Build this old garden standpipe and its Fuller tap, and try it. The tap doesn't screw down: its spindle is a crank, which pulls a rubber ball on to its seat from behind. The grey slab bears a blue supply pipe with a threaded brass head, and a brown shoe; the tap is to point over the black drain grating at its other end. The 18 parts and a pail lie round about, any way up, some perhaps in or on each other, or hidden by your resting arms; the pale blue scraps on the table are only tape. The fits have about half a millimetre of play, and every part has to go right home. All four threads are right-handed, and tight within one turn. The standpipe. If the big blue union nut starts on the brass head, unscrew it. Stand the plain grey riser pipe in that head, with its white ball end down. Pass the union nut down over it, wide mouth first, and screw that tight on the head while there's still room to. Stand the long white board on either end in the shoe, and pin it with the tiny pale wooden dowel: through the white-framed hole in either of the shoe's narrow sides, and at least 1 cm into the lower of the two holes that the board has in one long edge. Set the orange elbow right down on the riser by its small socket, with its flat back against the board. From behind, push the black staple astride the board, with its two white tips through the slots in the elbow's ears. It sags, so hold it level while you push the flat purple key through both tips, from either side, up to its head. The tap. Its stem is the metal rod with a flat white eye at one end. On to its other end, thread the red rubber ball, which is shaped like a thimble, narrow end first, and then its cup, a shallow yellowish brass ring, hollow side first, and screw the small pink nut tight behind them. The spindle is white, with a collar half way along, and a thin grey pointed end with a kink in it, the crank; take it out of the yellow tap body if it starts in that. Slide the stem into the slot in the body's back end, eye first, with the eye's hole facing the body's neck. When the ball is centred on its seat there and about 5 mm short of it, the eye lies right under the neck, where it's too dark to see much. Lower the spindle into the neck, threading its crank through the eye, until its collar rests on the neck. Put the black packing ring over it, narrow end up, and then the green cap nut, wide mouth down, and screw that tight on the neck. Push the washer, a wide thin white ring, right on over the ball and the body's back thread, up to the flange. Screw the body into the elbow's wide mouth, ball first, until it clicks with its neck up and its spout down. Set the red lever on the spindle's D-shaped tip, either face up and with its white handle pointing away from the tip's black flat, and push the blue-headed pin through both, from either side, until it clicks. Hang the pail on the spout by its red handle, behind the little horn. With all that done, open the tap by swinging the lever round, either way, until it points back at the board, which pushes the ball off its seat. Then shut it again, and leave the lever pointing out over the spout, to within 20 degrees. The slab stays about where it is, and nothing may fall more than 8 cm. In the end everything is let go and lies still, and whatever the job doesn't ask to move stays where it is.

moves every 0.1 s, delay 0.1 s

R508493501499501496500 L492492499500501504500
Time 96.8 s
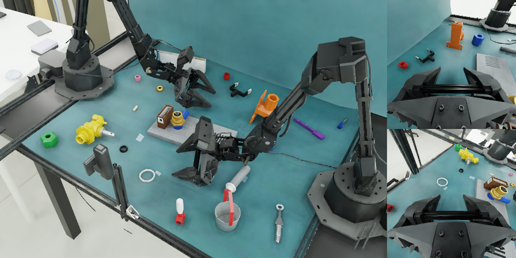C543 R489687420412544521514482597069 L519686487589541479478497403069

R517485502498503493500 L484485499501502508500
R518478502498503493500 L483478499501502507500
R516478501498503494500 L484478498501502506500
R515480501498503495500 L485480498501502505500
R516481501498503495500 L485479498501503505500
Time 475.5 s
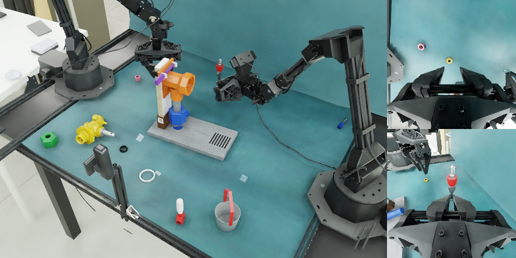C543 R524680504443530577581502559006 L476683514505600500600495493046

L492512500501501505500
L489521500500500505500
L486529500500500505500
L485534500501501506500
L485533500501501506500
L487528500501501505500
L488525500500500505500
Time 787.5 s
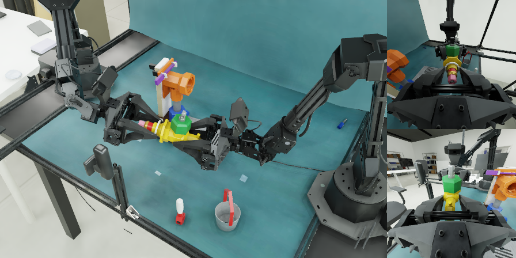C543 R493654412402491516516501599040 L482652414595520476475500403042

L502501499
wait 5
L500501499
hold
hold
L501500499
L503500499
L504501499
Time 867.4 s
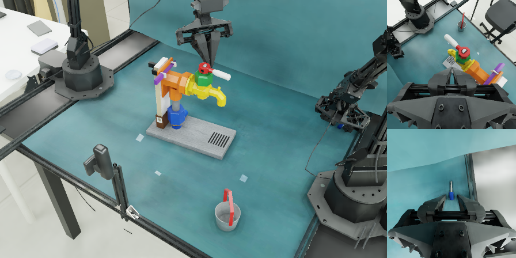C543 R620696464533587537573502431033 L515639463518576438404500472000

hold
hold
hold
hold
R500500501500499500467
R500500500500500500467
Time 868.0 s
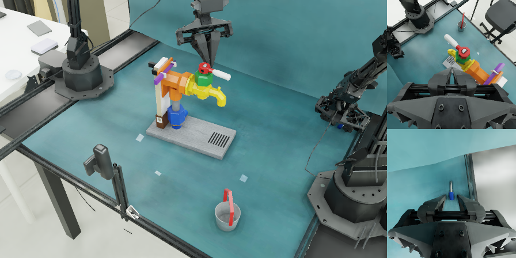C543 R620696464534587537573501431019 L515639463518576438404500472000

R500500500500500500481
R500500500500500500489
R500500500500500500489
R500500500500500500489
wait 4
R500492500
R500484500
R496477500501500501490
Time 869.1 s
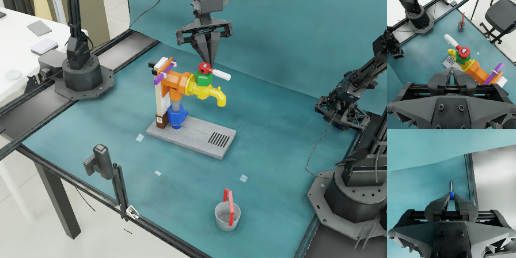C543 R620695464533587536573501431011 L515639463518576438404500472000

R493474498503500502490
R482470493504499504490
R473467489505499506490
R473473487504499506490
R478482486503499505490
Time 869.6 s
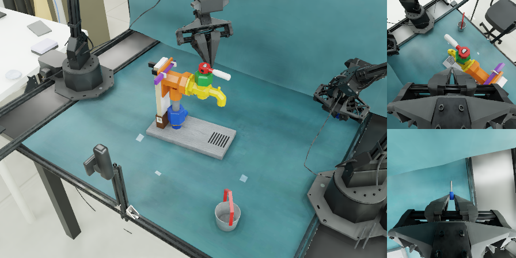C543 R612681462528586542573509433011 L515639463518576438404500472000

R481486486502499504490
R481487485502498503490
R481487486502498503490
R482488487501498503490
R483488489501499503490
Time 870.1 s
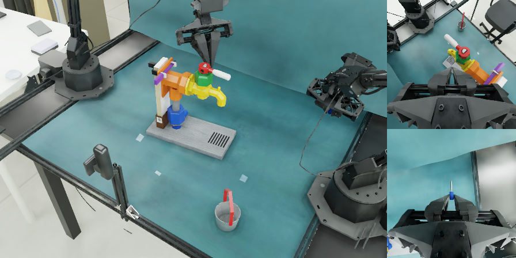C543 R605674458523586546574515434011 L515639463518576438404500472000

R484489489502499503490
R482487490502499503490
R481486489502499503490
R480484490502498503490
R480482492503498504490
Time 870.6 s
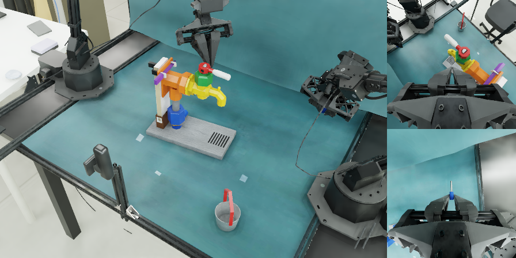C543 R597669452519586548574520435011 L515639463518576438404500472000

R482482493504498503490
R483484494503499503490
R482484494503498503490
R481483494503498503490
R480481493503498503490
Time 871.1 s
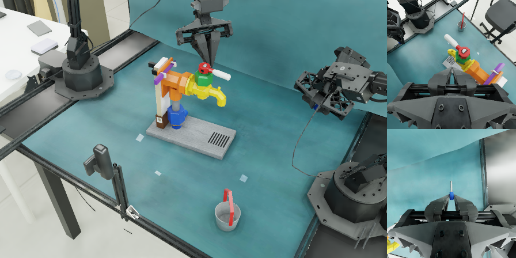C543 R588662448513584552573528438011 L515639463518576438404500472000

R479480493504498503490
R480481494504499503490
R481483494503498502490
R483483494503498502490
R483483494503498502490
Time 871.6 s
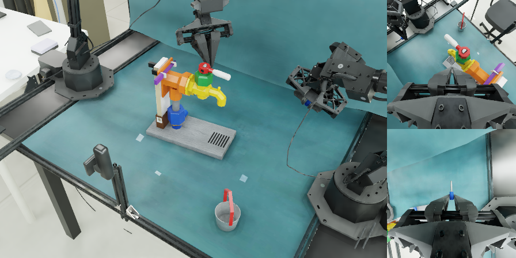C543 R580655444508583556573534440011 L515639463518576438404500472000

R481482494504498503490
R480481493504499503490
R479481493504498502490
R479481493504498502490
R472475489505498504490
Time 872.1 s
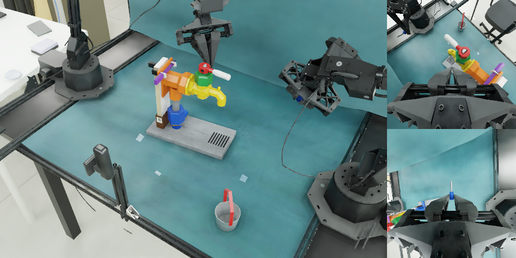C543 R573648441503580560571540442011 L515639463518576438404500472000

R463468485506497505490
R459467484506496505490
R460469485506497505490
R468477490505498503490
R475483494504498502490
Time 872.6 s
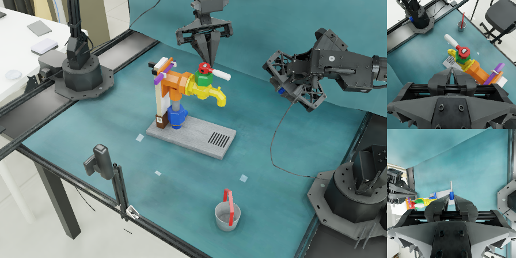C543 R556635433493575566569551448011 L515639463518576438404500472000

R472484495505499503490
R466483494505499504490
R465486494505498503490
R470489497505498503490
R469491499505498503490
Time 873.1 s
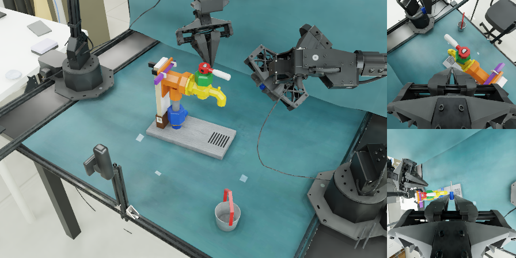C543 R545631431489572569567557451011 L515639463518576438404500472000

R465492499505498504490
R460495500505498505490
R457497501506497505490
R455498503506497505490
R470498503504498504490
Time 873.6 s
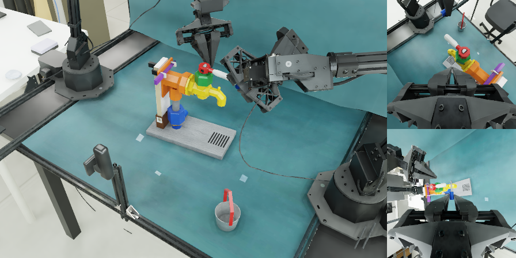C543 R529630430484567573563564456011 L515639463518576438404500472000

R470499503504498504490
R465500504505498505490
R459501505506497505490
R470499504505498504490
R474499504504498503490
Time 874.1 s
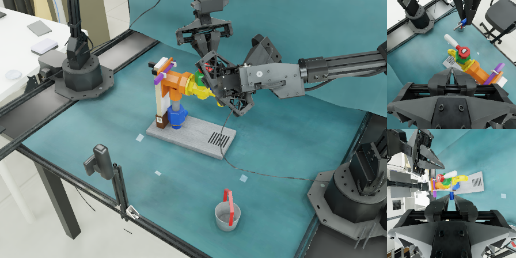C543 R515632432478562576560570460011 L515639463518576438404500472000

R475498504504498503490
R475498504504498504490
R480497504504498503490
R484496504503499503490
R487496504503499502490
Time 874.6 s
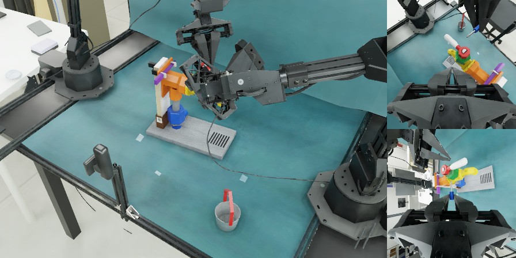C543 R505634433475558578558573464011 L515639463518576438404500472000

R491495504503499502490
R495495506
R496494509
R497494511
R498494513502500502490
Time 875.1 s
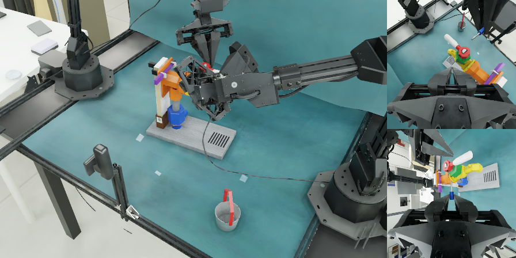C543 R502634434473557578557575465011 L515639463518576438404500472000

R499494511
R499495508
R500496506
R500495505
R501495505
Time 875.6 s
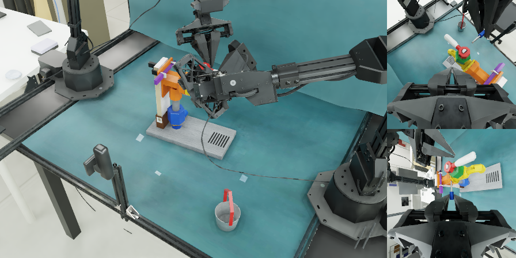C543 R501634435472556578556575466011 L515640463518576438404500472000

R501495505
R501495505
R501495505
R501495505
R501495504
R500496503
R500496501
R500496500
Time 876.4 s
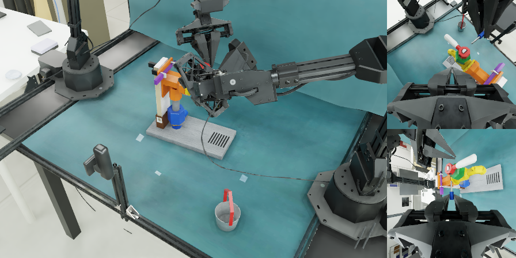C543 R502634436473555579556576467011 L515640463518576438404500472000

R500496500
R500496500
R500496500
R500498500
R500498500
R500498500
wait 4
R502498503499499501490 L499500497
R504497507499498502490 L497500494
R504499507 L497501494
R505504507498499500490 L496500495
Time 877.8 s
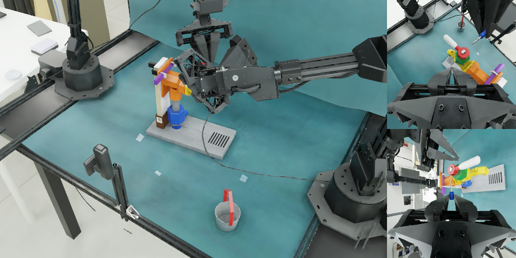C543 R501631438470554578555577467011 L515640462518576438404500472000

R506506506 L496499494501500501500
R506506505498499500490 L497498495
R506506504 L497497494
R504506501 L497496493
R503507500 L498496495
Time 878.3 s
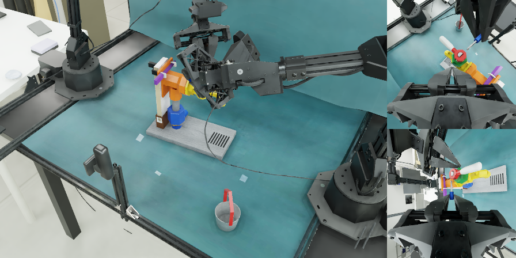C543 R502631440468555577554578467011 L513641459516577439404499473000

R503507500 L499496497
R503507500 L500496499
R503507500 L500496500
R503507500 L500496500
R502504500 L500496501
